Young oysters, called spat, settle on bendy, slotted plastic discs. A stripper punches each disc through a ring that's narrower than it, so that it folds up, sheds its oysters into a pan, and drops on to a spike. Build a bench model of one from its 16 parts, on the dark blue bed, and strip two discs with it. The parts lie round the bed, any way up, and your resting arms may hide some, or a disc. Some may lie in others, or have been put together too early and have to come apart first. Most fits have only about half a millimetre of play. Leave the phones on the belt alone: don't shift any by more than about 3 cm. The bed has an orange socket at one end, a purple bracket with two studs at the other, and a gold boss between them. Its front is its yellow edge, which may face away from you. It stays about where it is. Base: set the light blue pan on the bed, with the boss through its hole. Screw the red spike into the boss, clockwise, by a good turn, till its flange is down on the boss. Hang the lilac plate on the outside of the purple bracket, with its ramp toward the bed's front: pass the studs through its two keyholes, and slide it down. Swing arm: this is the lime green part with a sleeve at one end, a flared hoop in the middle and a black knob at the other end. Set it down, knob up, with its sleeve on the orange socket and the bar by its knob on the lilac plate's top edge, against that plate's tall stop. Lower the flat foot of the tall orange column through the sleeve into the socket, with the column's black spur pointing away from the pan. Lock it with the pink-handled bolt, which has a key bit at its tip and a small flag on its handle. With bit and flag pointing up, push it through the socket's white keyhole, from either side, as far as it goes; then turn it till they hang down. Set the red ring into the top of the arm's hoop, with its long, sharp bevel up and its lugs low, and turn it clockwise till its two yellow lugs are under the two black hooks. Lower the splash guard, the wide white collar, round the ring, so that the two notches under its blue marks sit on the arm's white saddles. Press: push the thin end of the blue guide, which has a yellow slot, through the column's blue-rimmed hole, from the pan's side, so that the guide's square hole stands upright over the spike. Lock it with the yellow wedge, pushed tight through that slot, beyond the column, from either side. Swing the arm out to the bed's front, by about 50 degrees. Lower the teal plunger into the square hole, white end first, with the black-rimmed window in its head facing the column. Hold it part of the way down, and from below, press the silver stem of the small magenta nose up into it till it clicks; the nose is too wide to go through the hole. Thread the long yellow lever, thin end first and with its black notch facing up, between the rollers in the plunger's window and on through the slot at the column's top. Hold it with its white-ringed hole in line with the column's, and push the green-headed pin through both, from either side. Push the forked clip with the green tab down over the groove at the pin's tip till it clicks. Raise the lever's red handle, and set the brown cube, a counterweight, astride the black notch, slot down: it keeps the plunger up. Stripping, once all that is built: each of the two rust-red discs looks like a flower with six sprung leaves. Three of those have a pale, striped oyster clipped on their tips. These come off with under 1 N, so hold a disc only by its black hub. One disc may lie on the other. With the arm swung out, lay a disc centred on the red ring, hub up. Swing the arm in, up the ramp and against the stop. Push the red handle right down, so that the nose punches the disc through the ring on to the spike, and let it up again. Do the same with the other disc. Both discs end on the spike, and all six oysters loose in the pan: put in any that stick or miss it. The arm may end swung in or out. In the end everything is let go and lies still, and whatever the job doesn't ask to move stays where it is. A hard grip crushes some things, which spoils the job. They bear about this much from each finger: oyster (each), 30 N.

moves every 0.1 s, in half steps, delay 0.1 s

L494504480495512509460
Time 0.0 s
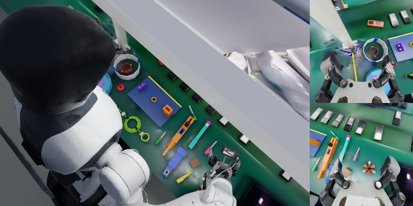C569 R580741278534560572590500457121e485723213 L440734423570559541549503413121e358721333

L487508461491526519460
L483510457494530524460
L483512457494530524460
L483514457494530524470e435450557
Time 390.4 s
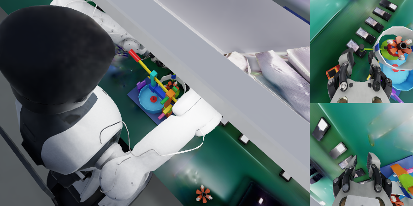C569 R564753321520591464403514482030e531636294 L525749399577561483481497402041e416658409

hold
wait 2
R498502470501516501505 L518516495
R497502439506532503505 L536532490
R501500452503522503500 L528526491
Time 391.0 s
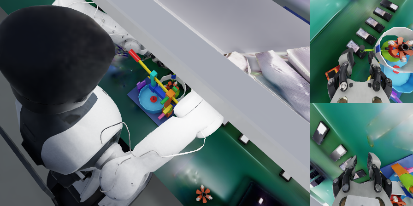C569 R563754316515592464401514494033e533636291 L528752398577561484481497402041e419660408

R501500455503520503500 L520520494
R498502443506530503500 L525520496
R503500453503522500500 L518514492
R501502455504522501500 L506504497500502500460
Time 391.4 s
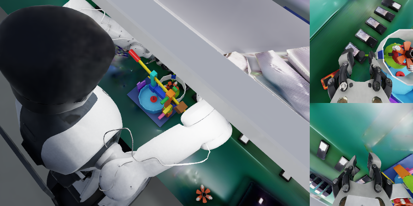C569 R564754306508593464401512510034e536633283 L532755397577561483481497402041e424663406

R497504442507530501500 L500500500500502500460
R501502452503522500500 L500500500500500500473
R499502458504522501500 L470502505500486500482
R500504445507530501500 L441502510500472500482
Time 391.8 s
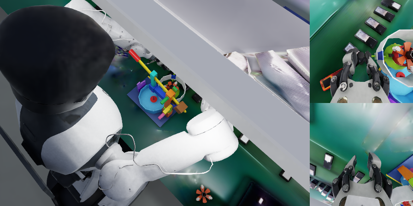C569 R563755297501594467404511527034e539632275 L531755397578561486485497401019e422663406

R501502452503522500500 L452502507499480501482
R499502455503522500500 L452502502499480501490
R498504443507530501500 L438500502501472501490
R500504453504524501500 L452500499500480500490
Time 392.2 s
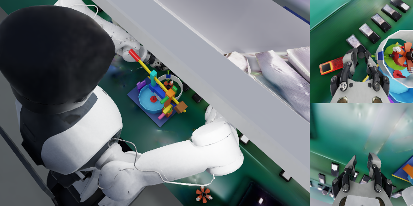C569 R563756286494595470411509546034e541631266 L520756399579561501504497400019e414662409

R500504456504524498500 L452498496501480501490
R500506445507530498500 L438496494501472501490
R498504452503522500500 L454496493500482500490
R499504455504522498500 L453498489500480500490
